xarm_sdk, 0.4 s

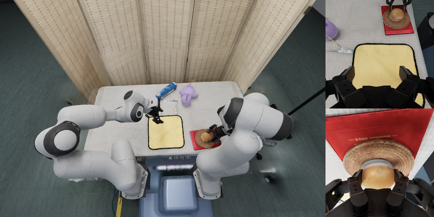R 257 -298 43, -2 57 -82, -100 -3 0, 59. L 353 56 194, 2 -57 -82, -100 -3 0, 85. Camera -172 40 1135, 53 1 -85, 0 -100 -1
right.set_servo_cartesian([257.5, -297.7, 42.8, -179.8, 34.7, -88.0])
right.set_gripper_position(592)
left.set_servo_cartesian([352.8, 56.3, 194.5, -179.8, -35.0, -88.2])
left.set_gripper_position(847)

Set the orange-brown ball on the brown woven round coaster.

right.set_servo_cartesian([258.0, -299.1, 40.8, -180.0, 35.1, -87.9])
right.set_gripper_position(192)
left.set_gripper_position(845)
